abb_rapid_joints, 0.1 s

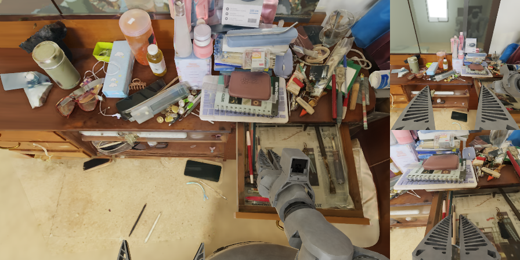R joints -47 11 -27 -97 27 -50 -44, 578 37 52, 69 6 -72, -1 -100 -9, 16. L joints 128 -4 -8 -164 -6 17 -5, 338 266 269, 93 2 -37, 2 -100 1, 119. Camera 370 192 717, 38 7 -92, 5 -100 -5
T_ROB_R: MoveAbsJ [-47.3,10.5,-26.9,-96.6,27.1,-49.7,-44.4], vmax, fine, tool0;
T_ROB_R: g_MoveTo 16.1;
T_ROB_L: MoveAbsJ [127.7,-3.6,-8.0,-163.7,-5.8,17.5,-4.7], vmax, fine, tool0;
T_ROB_L: g_MoveTo 119.3;

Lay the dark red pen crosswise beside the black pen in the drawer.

T_ROB_R: MoveAbsJ [-45.3,12.6,-26.7,-97.9,24.6,-51.0,-50.4], vmax, fine, tool0;
T_ROB_R: g_MoveTo 17.1;
T_ROB_L: g_MoveTo 119.2;
